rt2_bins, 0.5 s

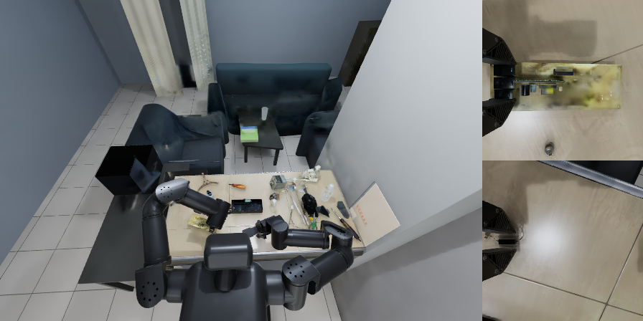R 323 -139 21, 17 16 -97, 91 36 22, 19. L 342 125 61, 5 22 -97, 96 -29 -1, 43. Camera -90 -58 1208, 64 2 -77, 2 -100 -1

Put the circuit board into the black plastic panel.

0 128 128 128 128 128 128 205 129 128 142 128 128 128 192
